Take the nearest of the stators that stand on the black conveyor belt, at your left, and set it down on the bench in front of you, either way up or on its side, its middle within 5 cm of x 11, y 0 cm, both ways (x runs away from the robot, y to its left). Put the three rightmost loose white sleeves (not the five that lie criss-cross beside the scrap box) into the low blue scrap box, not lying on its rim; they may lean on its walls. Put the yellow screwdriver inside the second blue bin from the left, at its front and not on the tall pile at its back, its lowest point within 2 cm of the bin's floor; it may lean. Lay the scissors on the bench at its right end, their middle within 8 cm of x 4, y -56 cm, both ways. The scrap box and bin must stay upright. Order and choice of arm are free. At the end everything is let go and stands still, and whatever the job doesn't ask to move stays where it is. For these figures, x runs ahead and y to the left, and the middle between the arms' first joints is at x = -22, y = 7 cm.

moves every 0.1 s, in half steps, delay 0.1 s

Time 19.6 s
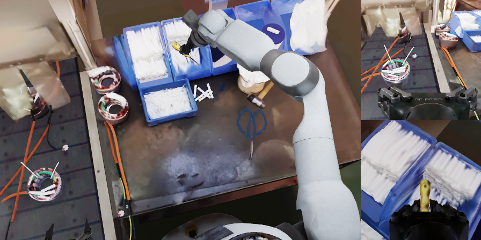C570 R502794427468591526565500576020e573686341 L413770267487559580599502515102e474722132

R502564501e466536494
R504554500
R503530499
R501512498
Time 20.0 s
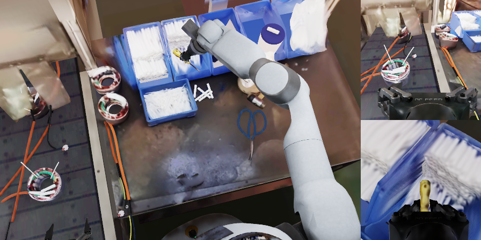C570 R502806427469591526565500576020e567694340 L413770267487559580599502515102e474722132

hold
hold
R498502495
R498502495
R498502495
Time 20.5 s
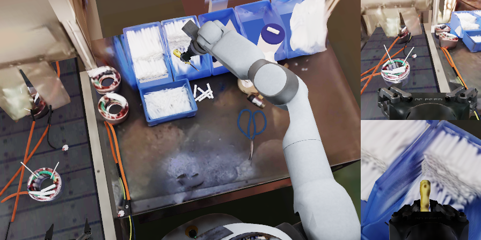C570 R502807428469591526565500576020e567695340 L413770267487559580599502515102e474722132

hold
hold
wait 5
R499500502500502500515
R499500502500502500515
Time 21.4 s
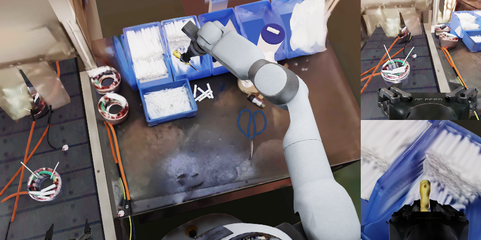C570 R502807427469591526565500576020e567695340 L413770267487559580599502515102e474722132

R498500499500500500513
hold
hold
hold
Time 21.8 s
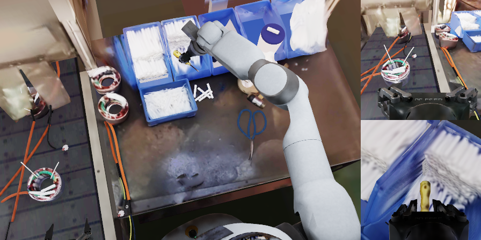C570 R502807427469591526565500576034e567694340 L413770267487559580599502515102e474722132

hold
R500478496
R501454492
R504412480
R505390463
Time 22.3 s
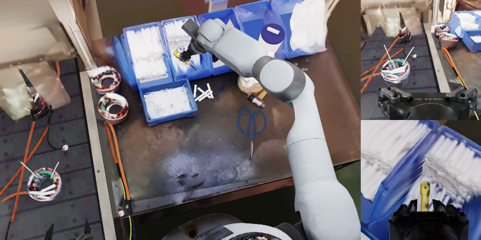C570 R503801426470592527565499576034e572689341 L413770267487559580599502515102e474722132

R509404423
R514432391
R527468364495500502500e601432478
R535480361495504502500e592444474
